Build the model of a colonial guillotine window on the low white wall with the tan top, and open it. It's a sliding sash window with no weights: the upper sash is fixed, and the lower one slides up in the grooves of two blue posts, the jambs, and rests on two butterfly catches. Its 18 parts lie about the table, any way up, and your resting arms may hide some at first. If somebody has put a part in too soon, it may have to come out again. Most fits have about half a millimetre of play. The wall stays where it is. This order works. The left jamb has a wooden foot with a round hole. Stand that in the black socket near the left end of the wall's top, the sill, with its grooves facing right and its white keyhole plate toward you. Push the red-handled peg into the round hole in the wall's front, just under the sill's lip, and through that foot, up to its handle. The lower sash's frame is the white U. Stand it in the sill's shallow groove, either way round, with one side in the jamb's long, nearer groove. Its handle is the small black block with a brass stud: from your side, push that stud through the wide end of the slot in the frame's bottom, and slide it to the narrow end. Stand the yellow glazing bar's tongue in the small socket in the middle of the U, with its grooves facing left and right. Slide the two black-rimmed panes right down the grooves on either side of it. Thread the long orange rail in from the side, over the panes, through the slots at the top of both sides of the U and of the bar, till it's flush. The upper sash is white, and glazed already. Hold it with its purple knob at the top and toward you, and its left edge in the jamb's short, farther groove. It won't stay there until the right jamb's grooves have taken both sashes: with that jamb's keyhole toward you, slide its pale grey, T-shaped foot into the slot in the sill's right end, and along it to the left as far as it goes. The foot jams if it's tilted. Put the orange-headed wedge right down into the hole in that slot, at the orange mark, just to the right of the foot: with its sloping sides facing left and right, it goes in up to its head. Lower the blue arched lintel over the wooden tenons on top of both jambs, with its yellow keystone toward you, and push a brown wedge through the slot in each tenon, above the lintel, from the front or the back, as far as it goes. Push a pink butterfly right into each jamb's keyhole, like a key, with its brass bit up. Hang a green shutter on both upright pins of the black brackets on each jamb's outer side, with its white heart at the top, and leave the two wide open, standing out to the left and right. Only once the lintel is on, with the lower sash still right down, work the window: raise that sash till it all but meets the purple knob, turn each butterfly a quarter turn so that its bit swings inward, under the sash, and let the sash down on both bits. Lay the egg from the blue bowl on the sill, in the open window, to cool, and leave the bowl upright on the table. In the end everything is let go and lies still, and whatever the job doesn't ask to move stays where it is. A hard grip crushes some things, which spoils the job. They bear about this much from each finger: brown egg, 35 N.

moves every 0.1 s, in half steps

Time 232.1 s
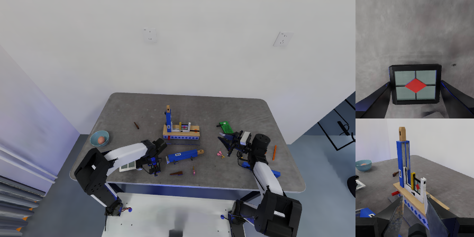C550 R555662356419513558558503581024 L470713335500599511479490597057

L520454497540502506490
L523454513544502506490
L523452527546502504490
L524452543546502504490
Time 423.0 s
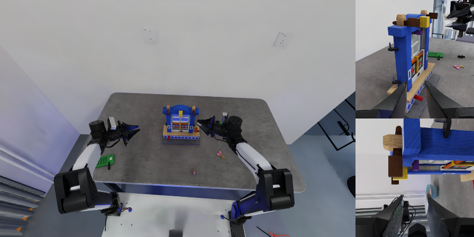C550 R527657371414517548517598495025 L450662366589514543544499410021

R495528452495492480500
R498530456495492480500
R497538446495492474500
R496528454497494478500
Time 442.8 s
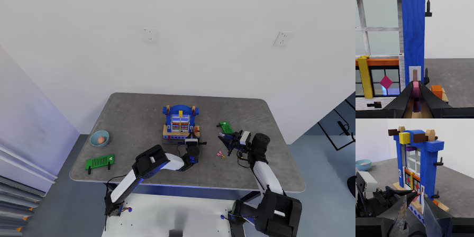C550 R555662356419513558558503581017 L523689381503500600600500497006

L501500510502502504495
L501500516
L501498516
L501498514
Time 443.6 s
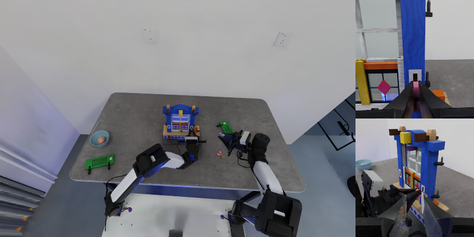C550 R555662356419513558558503581017 L523689384503500600600501497006

L500500506
L500500506
L500500506
L500500506
L500500506
L500500506
L500500506
L500500506
L500500506
L500500506
L500500506500502500514
L500500506500502500513
L500500504500502500510
L504500494
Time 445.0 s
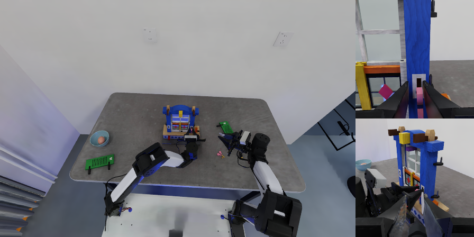C550 R555662356419513558558503581017 L523688386503499600600501497017

L506502492
L504502494
R506520506489502489539 L499500486
R513542511481504475539 L497500478
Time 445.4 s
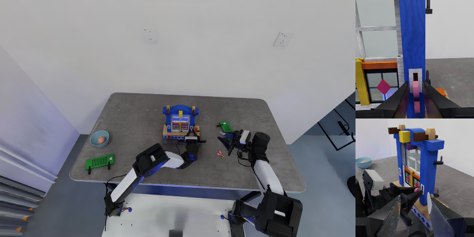C550 R555661357419515557558503581031 L523689385505500600600502495017

R517562509472506467524 L499496472
R514570501470504464505 L498490470
R512566497470500464500 L495492476
R514564497472500463500 L491492480
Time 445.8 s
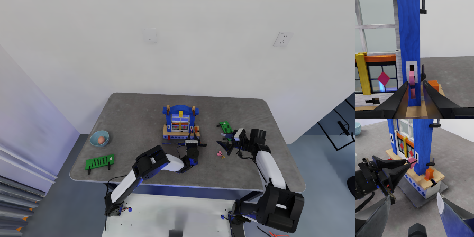C550 R558673359428545553561504579055 L524690379506500600600501494017

R516564499472500463500 L485490489500500500500
R516562499472500463500 L484486493500504500500
R516562499472500463500 L482486497500506500500
R518560499472502463500 L482488501500506498500
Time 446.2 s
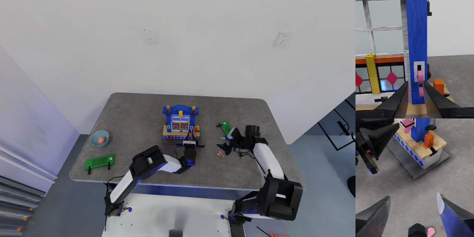C550 R561684359441568543562504578055 L521689377508501600600503492017

R518560501472502463500 L480486501500508498500
R518558501472502463500 L480484499502508498500
R518558499472502463500 L476484497500510498500
R520558499472502463500 L472484495500512498500
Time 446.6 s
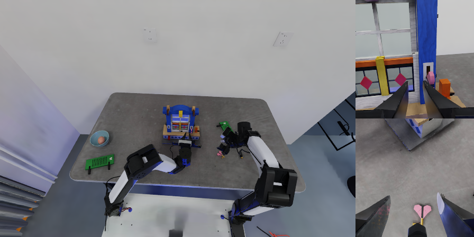C550 R564694360460586530563502578055 L516687377514502599599503486017

R520558499470504466500 L464478496500516498500
R520556499470504466500 L460478496500518498500
R520556499472504463500 L452472495500522498500
R520554499472504463500 L448472493498524498500
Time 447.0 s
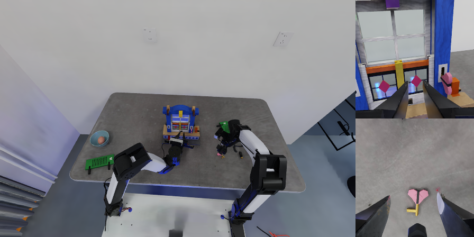C550 R567703360478596516563502577055 L509685376524503597597504476017

R520548499474504467500 L439468491498528500500
R518542497476504471500 L437470489498530500500
R514536495481504475500 L443474491498528500500
R508524494487502485500 L445474489498530500500
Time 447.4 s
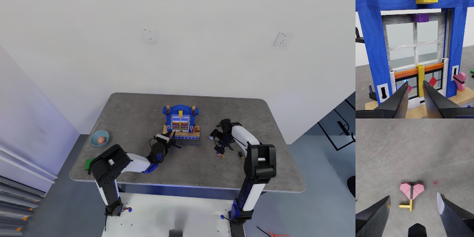C550 R570711361498600502564500577055 L494679374542506591591503458017

R504510494494502494500 L441474487496532502500
R502504496 L443474487498530502500
R502504496 L445476485496530502500
R502504496 L441476483496532502500
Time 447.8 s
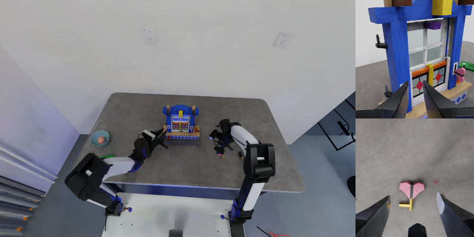C550 R570712361499600501564499577055 L482674373557508582582502442017

R502504496 L443476485498530502500
R500504498 L445478483496532504500
L441476481496532504500
L443476481498532504500
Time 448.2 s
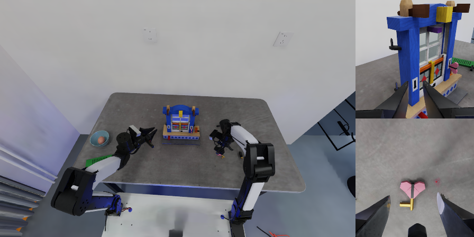C550 R570712361500600500565500576055 L469670371571511570570500429017

L443476481498532504500
L445476481498532504500
L451476483500528504500
L469484484500522502500
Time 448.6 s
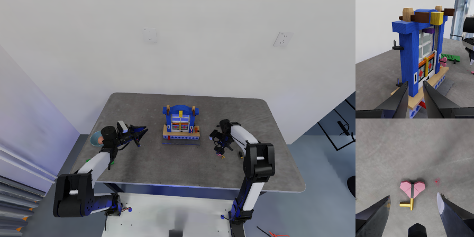C550 R570712361500600500565500576055 L458666369581514557557499418017

L475486487500518502500
L475486489502514502500
L475486489502512502500
L481488491502510502500
